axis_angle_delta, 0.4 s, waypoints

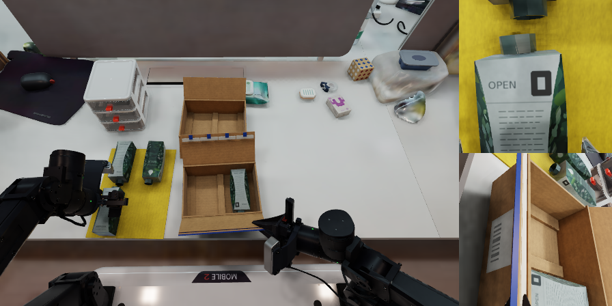R 154 -76 101, 37 85 -38, 68 4 74, 4. L 215 316 63, 25 0 -97, -2 -100 -1, 62. Camera 0 -4 704, 50 -1 -86, -1 -100 1

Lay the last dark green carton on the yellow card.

right position: 0.0 0.0 0.0; rotation: -0.44 0.58 0.69 0.1; gripper: 0.0
left position: 0.0 -1.5 5.3; rotation: -0.31 0.93 -0.18 0.5; gripper: 6.3
